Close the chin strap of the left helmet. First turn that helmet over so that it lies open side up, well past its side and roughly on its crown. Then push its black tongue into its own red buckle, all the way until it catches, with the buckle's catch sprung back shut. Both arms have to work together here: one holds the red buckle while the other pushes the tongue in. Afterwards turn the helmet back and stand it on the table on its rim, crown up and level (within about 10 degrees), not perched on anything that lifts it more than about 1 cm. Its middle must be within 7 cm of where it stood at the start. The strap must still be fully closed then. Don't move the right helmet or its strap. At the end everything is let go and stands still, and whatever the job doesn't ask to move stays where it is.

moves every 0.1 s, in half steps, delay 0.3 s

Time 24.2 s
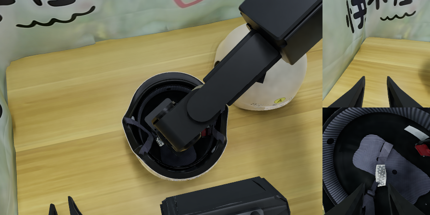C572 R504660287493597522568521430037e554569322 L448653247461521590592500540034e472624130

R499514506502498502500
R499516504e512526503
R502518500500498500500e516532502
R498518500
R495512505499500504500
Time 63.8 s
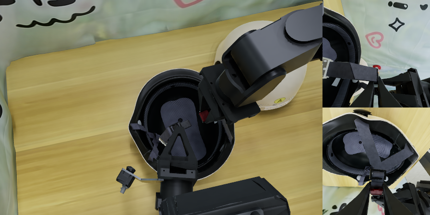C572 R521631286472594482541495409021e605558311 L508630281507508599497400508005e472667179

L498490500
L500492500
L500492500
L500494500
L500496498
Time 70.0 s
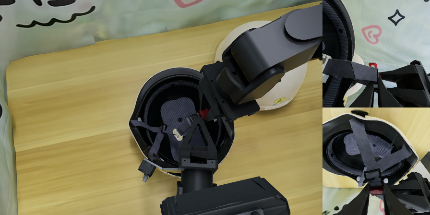C572 R521632287472594482539494408021e606559311 L517631285507502600493400503005e468671194

L483496492497500503495
L481498492
L481496492
L487498493
R501500504 L489502495
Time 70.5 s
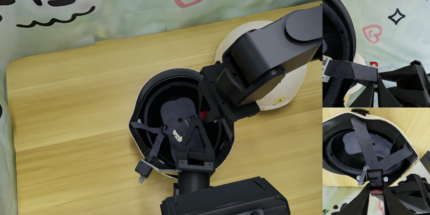C572 R521631287471594482540494408021e606559311 L517630284509504600494400504005e467671193

R503500505 L489502495
R503500505 L489502495
R503500505 L489502495
R503500505 L489502495
R503500505 L489502495
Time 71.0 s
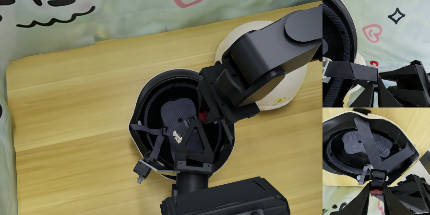C572 R520631286471594481540494409021e606559311 L516630284510504599495400504005e466671193

R503500505 L489502495
R503500505 L486498497
R503500505 L486496497500498498495
R503500507 L486496497
R503502507 L486498497
R503502507 L486498499
R503502505 L486498499
R503502505 L486498499
R503502505 L486498499
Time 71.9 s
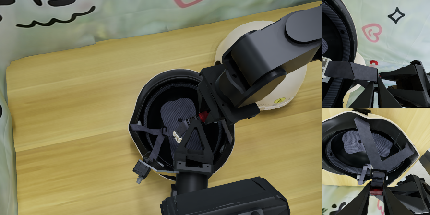C572 R520631286471594481541494409021e606559311 L516630284511503599494400504005e465671193

R503502505 L486498499
R501502504 L486498499
R501502504 L496500501
R503502505 L503502505500496498495
R503502505 L509504506
R501502504 L507502506
L509504504499498496495
L513506507
L517506508
L521506509499500496495
L517506506
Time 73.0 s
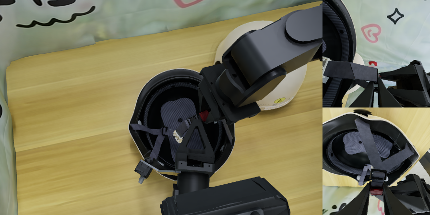C572 R521631286472594482541495409021e606559311 L517630284510502600493400503005e465671193

L514508503
R499500496 L514506503
R499500496 L514504503
R499498496 L514504503
R499498496 L514504503
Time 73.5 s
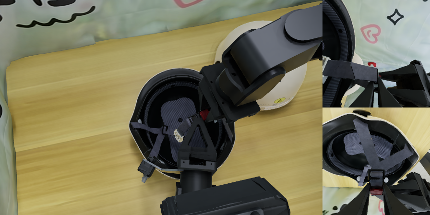C572 R521631287473595482540494409021e606559311 L517630285508501600492400501005e467671193

R499498496 L514504503
R497498495 L514506503
R498500498 L514504503
R498500498 L508504500
L502502498496502499495
R499498496 L497500497
L493498494498500502495
L495498495
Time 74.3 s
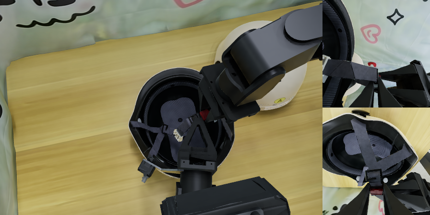C572 R521631287473594482540494409021e606559311 L517630285508501600492400502005e467671193

L497498497
L497498497
hold
hold
hold
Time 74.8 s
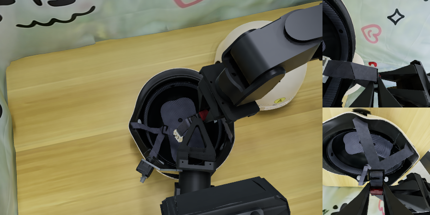C572 R521631287472594482540494409021e606559311 L517630285509502600492400503005e467671193

L498500498498500500515
L500500498498500500515
L500500498500500498513
hold
hold
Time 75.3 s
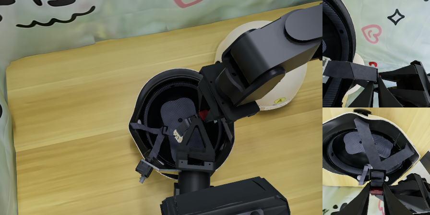C572 R520631287472594482540495409021e606559311 L517630285509503600493400504011e467671193

hold
hold
L495498485
L491498469
L485492458500498502500
L479482456503494503500
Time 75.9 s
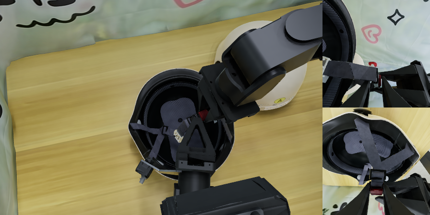C572 R520631287471594482540495409021e606559311 L517630284509503600492400503018e466670192

R497526503507504485490 L468472462507484504500
R494550507514508472490 L456470466510476510500
R492538492509498479490e438502529 L474478480507486506500e499496485
R495542487505498479490 L468482480504488499500e491492477
R500554500513506470490 L444482475504478499500
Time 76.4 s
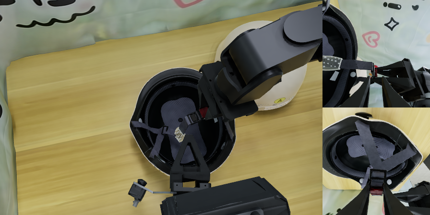C572 R521633289477596487535496406021e603559312 L511629275499501600498400501018e463669185

R495544495507500479490 L453484479504484499500
R493546494504498480490 L481490492
R503552513512508476490 L494492501
R499556506510506476490 L493492503
R495546503506502483490e446536514 L493492503
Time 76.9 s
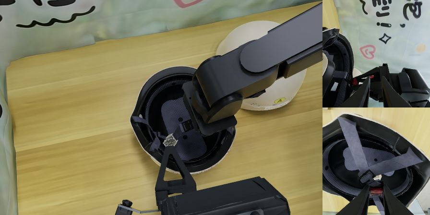C572 R520643288496600496533497406021e585561319 L503626270487498599501400498018e461667179

R498538510507504487490e465532509 L494492501e507498495
R498534510505506489490 L496496501e506498493
R496528507505502489490
R496522509506504491490
R496522509504504493490
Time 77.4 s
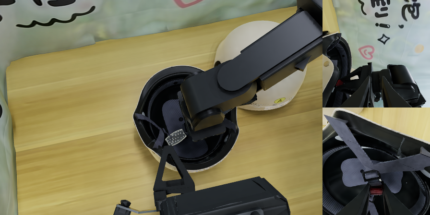C572 R521653289511599502529499404021e575567322 L502625270487497599500400497018e461666179

R496522507504502493490
R498522508504502493490
R497520505504502493490
R496514507
R492510506
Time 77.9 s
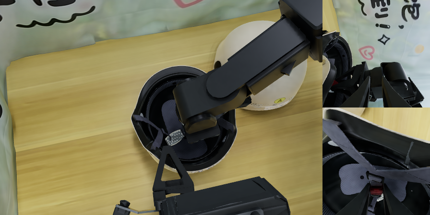C572 R521657289518598505527500404021e570569322 L502625270486497599500400497018e461666178

R492508506
R492510506
R492508506
R492508506
R493508503
